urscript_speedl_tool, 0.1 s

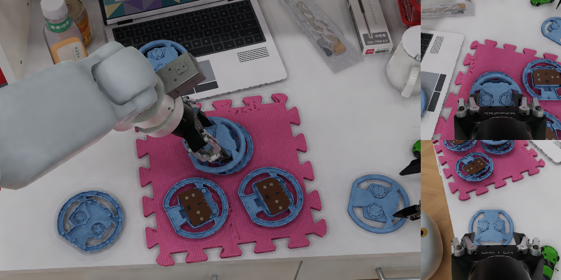R 304 960 437, -48 86 15, 28 -1 96, 74. L 12 954 532, 45 87 21, 42 1 -91, 63. Camera 1007, 0 87 49, 100 0 0

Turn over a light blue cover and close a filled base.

speedl(in_tool([0.000, 0.000, 0.000, 0.00, 0.00, 0.00]), a=5) # right
rq_move(68) # right
speedl(in_tool([-0.032, -0.020, 0.039, 0.04, -0.02, -0.04]), a=5) # left
rq_move(124) # left
